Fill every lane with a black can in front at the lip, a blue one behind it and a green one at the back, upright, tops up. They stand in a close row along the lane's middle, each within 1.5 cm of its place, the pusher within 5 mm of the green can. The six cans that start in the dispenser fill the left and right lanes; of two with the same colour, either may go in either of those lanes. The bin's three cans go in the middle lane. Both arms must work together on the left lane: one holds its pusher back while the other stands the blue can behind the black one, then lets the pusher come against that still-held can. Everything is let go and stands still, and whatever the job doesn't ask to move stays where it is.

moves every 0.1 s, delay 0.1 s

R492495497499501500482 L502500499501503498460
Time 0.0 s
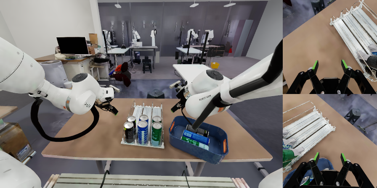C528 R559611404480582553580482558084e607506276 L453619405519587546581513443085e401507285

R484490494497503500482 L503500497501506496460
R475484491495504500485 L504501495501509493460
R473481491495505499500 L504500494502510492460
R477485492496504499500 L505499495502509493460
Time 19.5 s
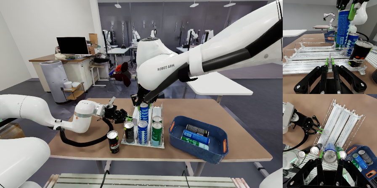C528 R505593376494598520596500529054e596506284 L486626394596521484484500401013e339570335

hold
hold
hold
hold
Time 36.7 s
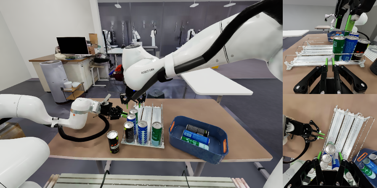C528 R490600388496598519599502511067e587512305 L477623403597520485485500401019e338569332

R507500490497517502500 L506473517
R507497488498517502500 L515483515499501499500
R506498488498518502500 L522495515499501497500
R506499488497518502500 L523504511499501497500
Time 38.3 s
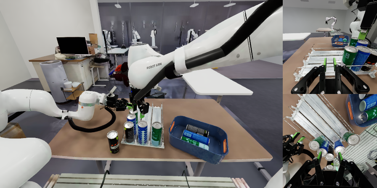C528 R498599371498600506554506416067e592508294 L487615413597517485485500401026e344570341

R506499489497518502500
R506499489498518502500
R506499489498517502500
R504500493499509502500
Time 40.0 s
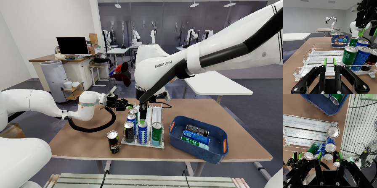C528 R503599362494600501499501400067e596506285 L487615413597517485484500401026e344570341

hold
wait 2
R502510500 L503506501
R503519500 L505511501
R502529501 L505512502
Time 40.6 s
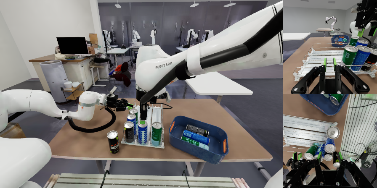C528 R503601361493600501499501400067e596506285 L487616413597517484484499401026e344571341

R499532501 L502508503
R499526501 L500506502
R500518501 L499508501
R500506501500499499460 L499508501
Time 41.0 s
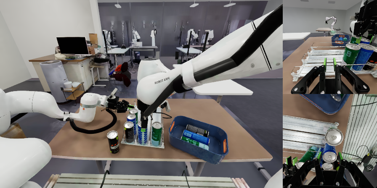C528 R504613361493600500499500400067e595507288 L488619413597517484484500401026e345572343

R499502501500499499460 L500508501
R499500501500500500460 L500508501
R499500501499500500460 L500508501
R499500500500500500460 L500508501
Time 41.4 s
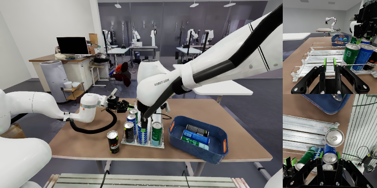C528 R504613362493600501500501400054e595507288 L488619413597516484484500401026e345573343

R499500500500500500460 L500508501
R499489500 L500508501
R500479500 L500508501
R500468497 L500508501
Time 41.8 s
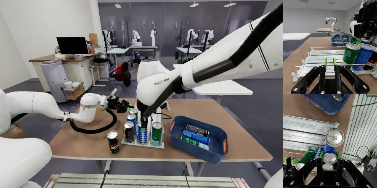C528 R504612362493600500500500400054e595507288 L488619413597516484484500401026e345573343

R500466494 L500508501
R499480482 L500508501
R498492474 L499508501
R499500481 L499508501
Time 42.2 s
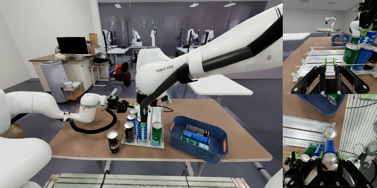C528 R503602358493600500500500400054e597506283 L488619413597516484484500401026e345573343

R499499487 L500508501
R499498489 L500508501
R499498486 L499508501
R500498487 L499508501
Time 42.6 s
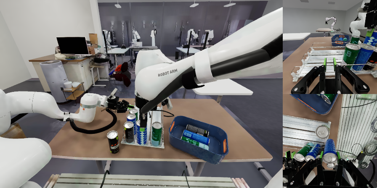C528 R502602350494600500500500400054e599506278 L488619413597516484484500401026e345573343

R500498492 L500508501
R499498493 L500508501
R499498492 L499508501
R500498491 L499508501
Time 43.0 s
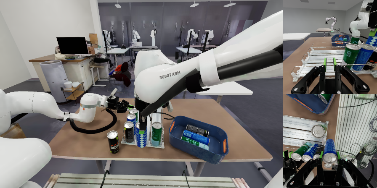C528 R502602347493600500500500400054e600506276 L488619413597516484484500401026e345573343

R501498492 L500508501
R500498494 L500508501
R500498497 L499508501
L499508501
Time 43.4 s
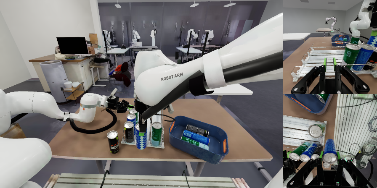C528 R502601344493600501500501400054e600506274 L488619413597516484484500401026e345573343

L500508501
L500508501
L499508501
L499508501
L500508501
L500508501
L499508501
L499508501
L500508501
L500508501
L499508501
R511500495503500499490 L499508501
R522501490506500499490 L500508501
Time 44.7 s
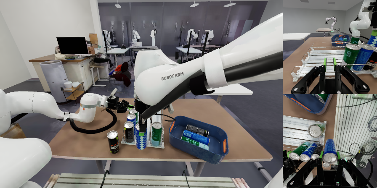C528 R502601344493600500500500400054e601506274 L488619413597516484484500401026e345573343

R532501486509500499490 L500508501
R532501485509500500490 L499508501
R523502490506500500490 L499508501
R519502496505500500490 L500508501
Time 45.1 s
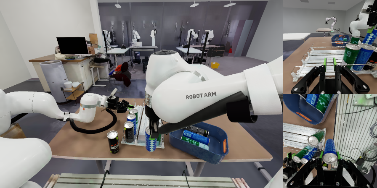C528 R514601338495599512500512401054e610509258 L488619413597516484484500401026e345573343

R519502500506501499490 L500508501
R515502507504501499490 L499508501
R507501512 L499508501
R500501522 L500508501
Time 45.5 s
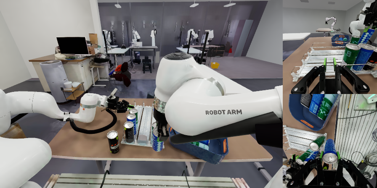C528 R521601337496598518499518402054e614512250 L488619413597516484484500401026e345573343

R502502527 L500508501
R502501526 L499508501
R503500528 L499508501
R503500530 L500508501
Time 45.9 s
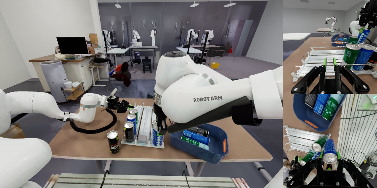C528 R522602347496599516499516401054e610510256 L488619413597516484484500401026e345573343

R503500531 L500508501
R502504526 L499508501
R502509522 L499508501
R500514512 L500508501
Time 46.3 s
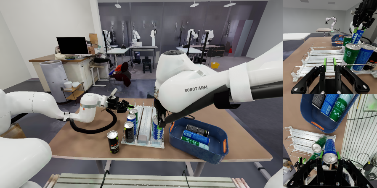C528 R523603356496599516499516401054e607508262 L488619413597516484484500401026e345573343

R500514506 L500508501
R500512502 L499508501
R500508502 L499508501
R499507502 L500508501
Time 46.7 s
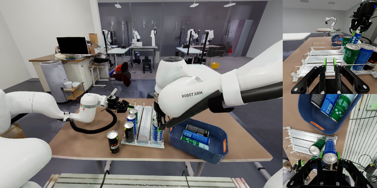C528 R524608358496599516499516401054e605507264 L488619413597516484484500401026e345573343

R499508502 L500508501
R499509502 L499508501
R499508502 L499508501
R499506502 L500508501
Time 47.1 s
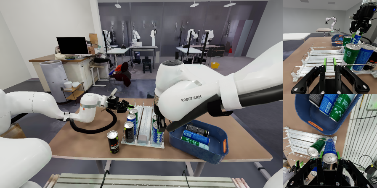C528 R524610357496599516499516401054e605507265 L488619413597516484484500401026e345573343

R500504503 L499508501
R500502503 L499508501
R499501504 L500508501
R499501504 L500508501
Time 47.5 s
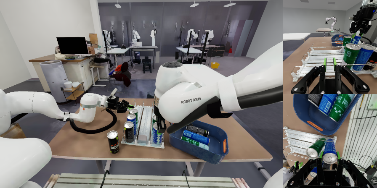C528 R524612357496599516499516401054e605507265 L488619413597516484484500401026e345573343

R499501504 L500508501
R499500504 L499508501
R500500503 L499508501
L500508501
L500508501
L499508501
L499508501
L500508501
L500508501
R500500500500500500514 L499508501
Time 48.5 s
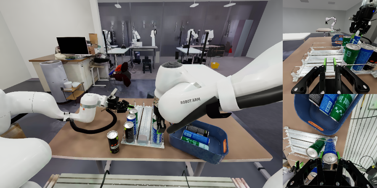C528 R523612358496598517499517401054e604507265 L488619413597516484484500401026e345573343

R500500500500500500509 L499508501
R500490499500500500509 L500508501
R500481496 L500508501
R492471493499500500509 L499508501
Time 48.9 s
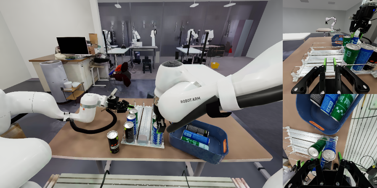C528 R523609358496598518499518402063e604507265 L488619413597516484484500401026e345573343

R483471491497499500510 L499508501
R472487491496499500507 L500508501
R466502492495500500500 L500508501
R465511494496500500500 L499508501
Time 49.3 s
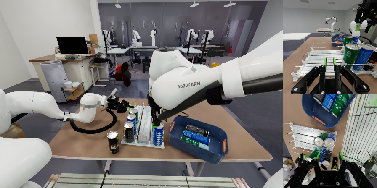C528 R515600356495599516500516401072e604507266 L488619413597516484484500401026e345573343

R466507496497500500500 L500508501
R467504494497501500500 L500508501
R467505493496500500500 L499508501
R467506494496500499500 L499508501
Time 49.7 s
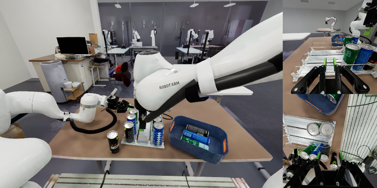C528 R500603354494599512499512401072e597507277 L488619413597516484484500401026e345573343

R467505495496500499500 L499508501
R467505493496500500500 L500508501
R467505493496500500500 L500508501
R468506493496500499500 L499508501
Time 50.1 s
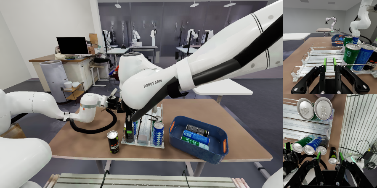C528 R486605353493600507499507400072e591508290 L488619413597516484484500401026e345573343

R469505493497500499500 L499508501
R482503496 L500508501
R486502496498500499500 L500508501
R486502494 L499508501
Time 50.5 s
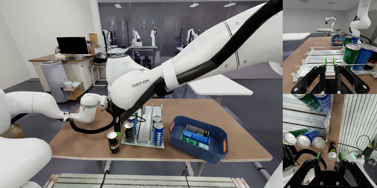C528 R476606352493600504499504400072e586511299 L488619413597516484484500401026e345573343

R483504495 L499508501
R488504496498500499500 L500508501
R491502496 L500508501
R494501496 L499508501
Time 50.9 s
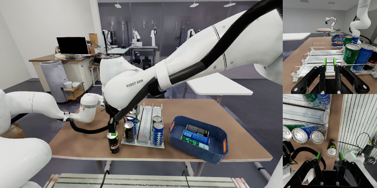C528 R469607351493600502499502400072e582513304 L488619413597516484484500401026e345573343

R494503496 L499508501
R494503496498500499500 L500508501
R493502496 L500508501
R494502496e492503498 L499508501
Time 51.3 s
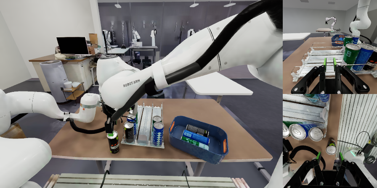C528 R467608350493600502499502400072e581514306 L488619413597516484484500401026e345573343

R496502496e493501494 L499508501
R499501494 L500508501
R502500498 L500508501
R503501498 L500508501
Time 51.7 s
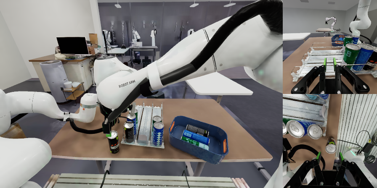C528 R464608350493600501499501400072e578515306 L488619413597516484484500401026e345573343

R502501496 L499508501
R501501495 L499508501
R501500497 L500508501
L500508501
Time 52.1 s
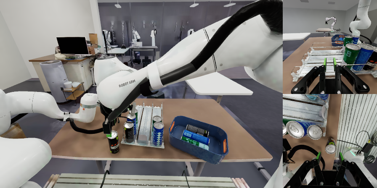C528 R465608350494600501499501400072e578515306 L488619413597516484484500401026e345573343

L499508501
L499508501
L500508501
L500508501
L499508501
L499508501
R502510500 L500508501
R504519500 L500508501
R502528500 L499508501
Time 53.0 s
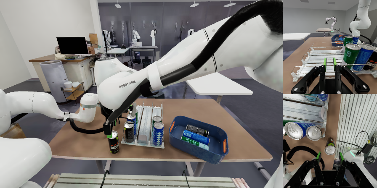C528 R466610349494600500499500400072e578515306 L488619413597516484484500401026e345573343

R499530501 L499508501
R498524502 L500508501
R498517502 L500508501
R498507501500499501460e495501496 L499508501
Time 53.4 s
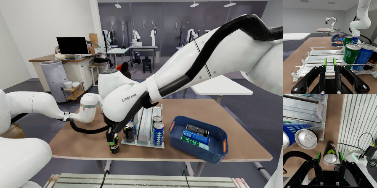C528 R467621349494600500499500400072e577516307 L488619413597516484484500401026e345573343

R498503500500499501460e496500493 L499508501
R498500499500500501460 L500508501
R500499500501500500460 L500508501
R500500501500500500460 L499508501
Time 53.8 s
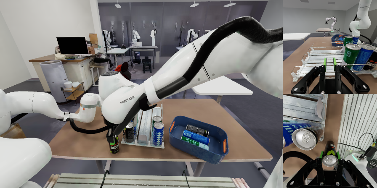C528 R466622349493600500500500400054e576516306 L488619413597516484484500401026e345573343

R500500501500500500460 L499508501
R499490501500500500460 L500508501
R499480500 L500508501
R500469499 L499508501
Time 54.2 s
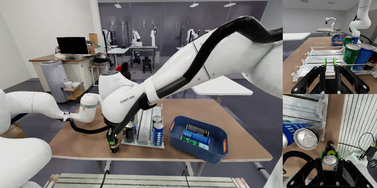C528 R466620350493600500500500400054e576516306 L488619413597516484484500401026e345573343

R502466498 L499508501
R501474499 L500508501
R500483499 L500508501
R500494500 L499508501
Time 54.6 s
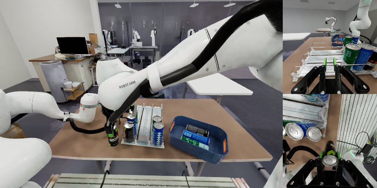C528 R466609350493600500500500400054e579514303 L488619413597516484484500401026e345573343

L499508501
L500508501
L500508501
L499508501
L499508501
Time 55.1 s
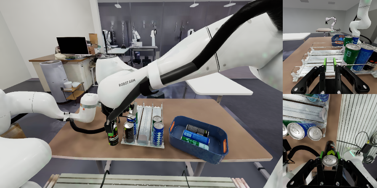C528 R466608350493600500500500400054e579514303 L488619413597516484484500401026e345573343

L500508501
L500508501
L499508501
L499508501
L500508501
L500508501
L499508501
R511500497502500500490 L499508501
R521500493503501500490 L500508501
R532500490505501500490 L500508501
R534500489505500500490 L499508501
